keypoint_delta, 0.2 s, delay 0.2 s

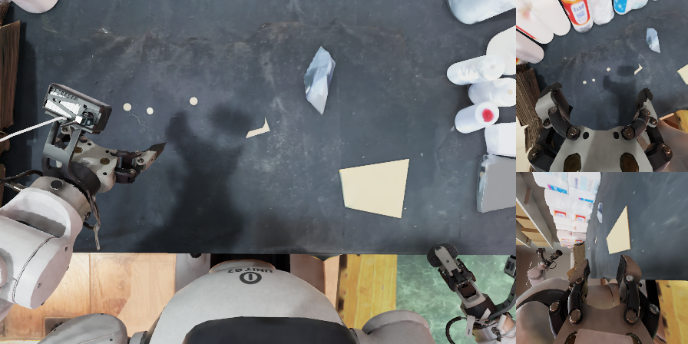R 382 756 -166, -47 27 84, 37 92 -9, 50. L -197 589 62, 26 70 66, 92 2 -38, 120. Camera 860, 2 100 -1, 100 -2 0

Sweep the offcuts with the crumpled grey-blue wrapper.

R487548408526463509482454512 L558543551499514475505516487
